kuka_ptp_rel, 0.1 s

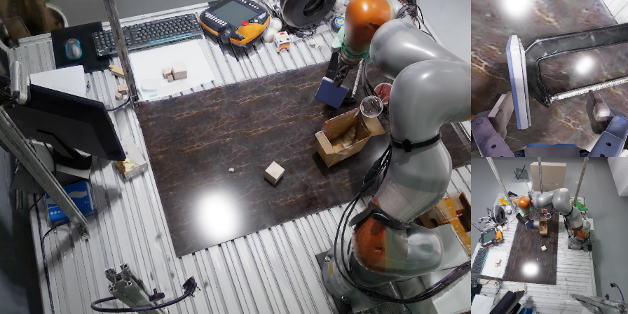R joints -25 44 15 -70 -20 58 -47, 661 -231 135, 14 -15 -98, 67 -72 20, 79. Camera -88 536 1349, 40 -20 -89, -32 -94 7

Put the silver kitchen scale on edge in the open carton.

PTP_REL {A1 -0.29, A2 0.53, A3 0.48, A4 1.14, A5 0.83, A6 1.95, A7 -0.66}
GRIP(78.9)
